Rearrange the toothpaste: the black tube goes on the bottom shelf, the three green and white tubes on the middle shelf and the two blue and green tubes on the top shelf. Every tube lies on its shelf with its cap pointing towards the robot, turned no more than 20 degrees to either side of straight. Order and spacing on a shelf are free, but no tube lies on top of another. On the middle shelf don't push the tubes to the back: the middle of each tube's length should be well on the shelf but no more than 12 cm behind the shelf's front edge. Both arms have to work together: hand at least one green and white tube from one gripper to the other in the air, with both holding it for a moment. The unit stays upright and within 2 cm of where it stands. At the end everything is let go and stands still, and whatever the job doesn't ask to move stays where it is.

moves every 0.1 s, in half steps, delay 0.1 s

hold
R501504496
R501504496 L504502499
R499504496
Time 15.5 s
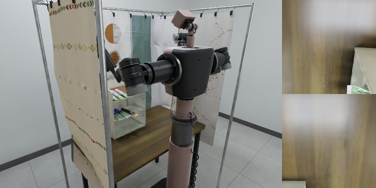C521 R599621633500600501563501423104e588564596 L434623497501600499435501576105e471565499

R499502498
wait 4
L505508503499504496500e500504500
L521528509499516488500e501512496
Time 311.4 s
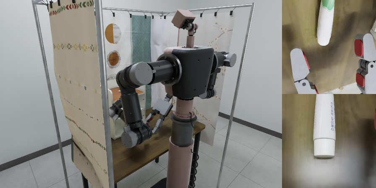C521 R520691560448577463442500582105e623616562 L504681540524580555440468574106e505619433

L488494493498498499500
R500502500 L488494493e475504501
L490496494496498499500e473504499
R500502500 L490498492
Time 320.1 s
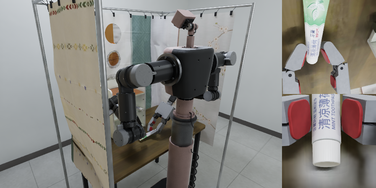C521 R523694553445577466447500585025e629617553 L499679537524583550437474573106e495620435

R498482501
R498494501
hold
hold
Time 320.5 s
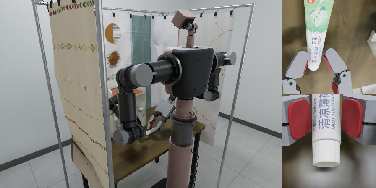C521 R523691553445576466447500585025e629617553 L499679537524583550437474573106e496620436

hold
L495502497497500503500e503500510
L483502492491500506500e508500535
L472498489484500509500e511498561
L469492484481498507500e513492577
L475484486483496505500e513490569
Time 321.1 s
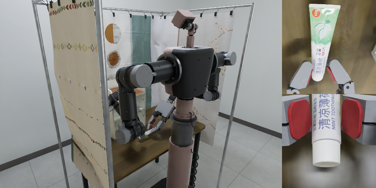C521 R523691553445576466447500585025e629617553 L495680533521588542438479575106e497620443

L489484491488496503500e509490547
L496490499e503496520
hold
hold
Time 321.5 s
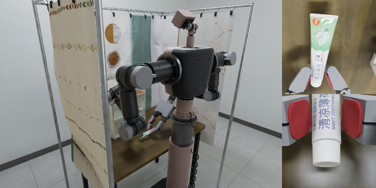C521 R523691553445576466447500585025e629617553 L493678532518591536436483575106e499619452

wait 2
R500496500502502499500e499500498
R498484501501504498500e500500500
R496468499501506496500e495498504
R492452502503508495500e495498505
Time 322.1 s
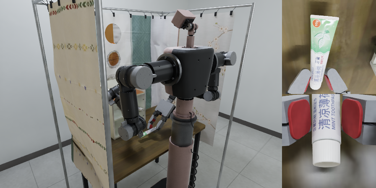C521 R523688553446577468449500586025e629617553 L493678532518591536436482575106e499619452

R491440505505512496500e495498505
R493432506505516496500e497498505
R495428505505520496500e495498505
R494424510506522500500e496498507
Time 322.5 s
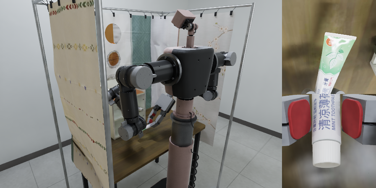C521 R522676553445580476460500591025e628617554 L493678532518591536436482575106e499619452

R496424509503522503500e498498507
R500430508501522504500e497498505
R502440508501520504500e497498505
R502454506501516504500e499500504
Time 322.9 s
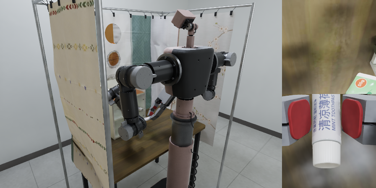C521 R521661555441580487476498597025e627616555 L493678532518591536436482575106e499619452

R499472504501510504500e501500502
R501488502e502500499
hold
hold
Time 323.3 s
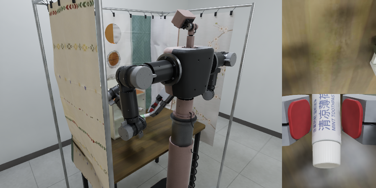C521 R521655556439579491482497598025e627616556 L493678532518591536436482575106e499619452

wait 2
R496500501e498500501
R488498501496504501500e495498504
R478494502494510502500e490498509
R468490503492514502500e485496512
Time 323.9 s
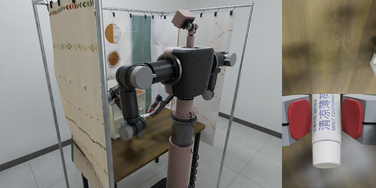C521 R520655556439578491485499599025e626616556 L493678532518591536436482575106e499619452

R459488501488516503500e481494515
R451486501486520504500e478492518
R445484503485522506500e475492521
R440482502485522506500e473490522
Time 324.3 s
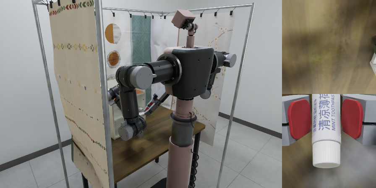C521 R511653557435576493499508600025e622614560 L493678532518591536436482575106e499619452

R438482502483524505500e469486523
R436480501483526507500e468484525
R436482501483526507500e470484525
R438484500483524507500e468480525
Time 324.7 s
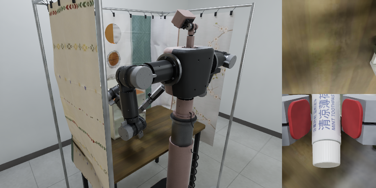C521 R497649557431572496517522596025e616612565 L493678532518591536436482575106e499619452

R440482502485524506500e468480525
R445484503485524506500e469478523
R447484504486522508500e473480522
R452488505488520508500e477480521
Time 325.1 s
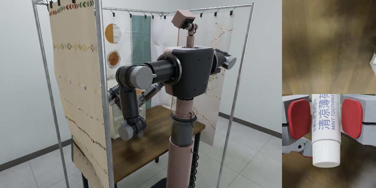C521 R485646558427568500533535588025e610608570 L493678532518591536436482575106e499619452

R456490506489518507500e476480519
R462488506489516507500e479482516
R469490507491514506500e483484513
R474494505493510504500e486486510
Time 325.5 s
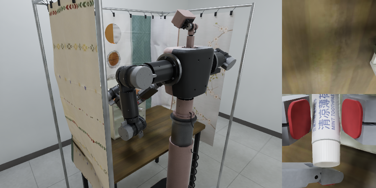C521 R476644559424565505543545579025e606604573 L493678532518591536436482575106e499619452

R483496505497506503500e489490507
R488496503499504502500e493494504
R496498501e496496501
hold
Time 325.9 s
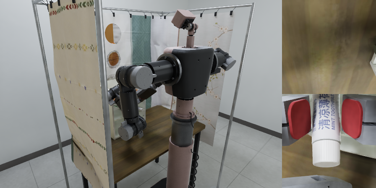C521 R473643560423563506545547576025e604602575 L493678532518591536436482575106e499619452

hold
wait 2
R496512501500506500500
R490522501500512500500
R489526497500514500500
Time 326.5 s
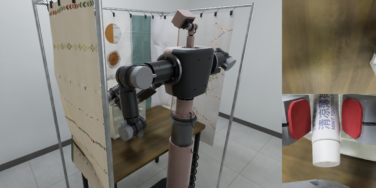C521 R472644561423563509548547574025e603602573 L493678532518591536436482575106e499619452

R489526499500514500500
R493518498500510500500
R491516498500506500500
R490522501500506500500e491492496
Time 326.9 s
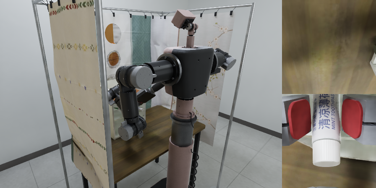C521 R470649561424563516554547570025e602602567 L493678532518591536436482575106e499619452

R494518502e491492505
R492510502
R492514502
R496514501
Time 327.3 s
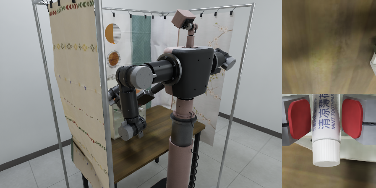C521 R469653561424563518555547569025e601601567 L493678532518591536436482575106e499619452

R498512501
R498510501
R500508500
R500504500
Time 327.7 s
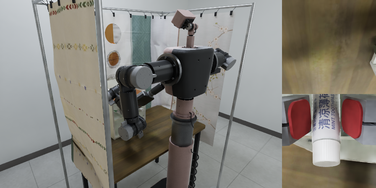C521 R468655561424563518555547569025e601601567 L493678532518591536436482575106e499619452

hold
R500498500500500500518e495494514
R500498500500500500518e495494514
R500494500500500500506
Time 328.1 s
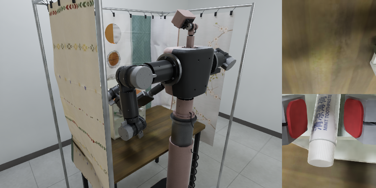C521 R467654561424562518555548569038e600600567 L493678532518591536436482575106e499619452

R502494499
R506484498
R510476497
R508480498
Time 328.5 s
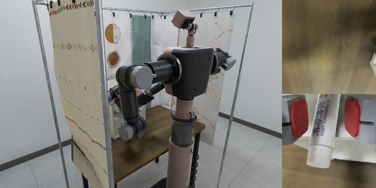C521 R469652561424563518556548568041e600600568 L493678532518591536436482575106e499619452

R507482496
R511478493499498498500
R507482494e493490519
R504484491498498499500e490488517
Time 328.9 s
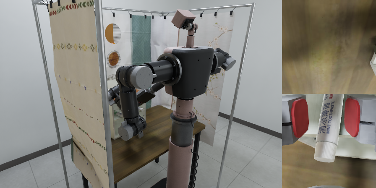C521 R470648560425563517555547568041e600600568 L493678532518591536436482575106e499619452

R505480486
R503484489
R502486485497498497500
R505484480496496495500
